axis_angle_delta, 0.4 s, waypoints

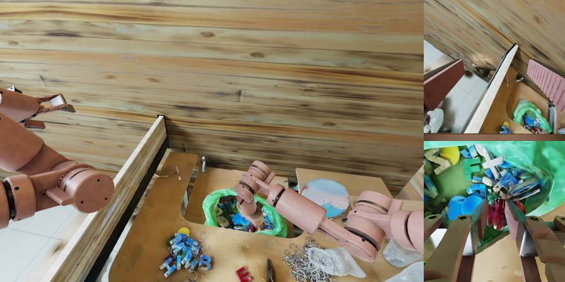R 484 -171 5, 27 -26 -93, -69 -72 0, 24. L 527 406 462, 79 -1 -62, 28 -88 37, 81. Base. Camera 57 0 743, 79 -1 -61, -1 -100 0

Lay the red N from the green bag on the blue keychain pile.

right position: 0.0 0.3 -1.0; rotation: -0.28 0.93 -0.22 0.3; gripper: 1.9
left position: 0.0 0.0 0.0; rotation: -0.53 -0.59 0.61 0.1
base: 0.0 0.0 0.0
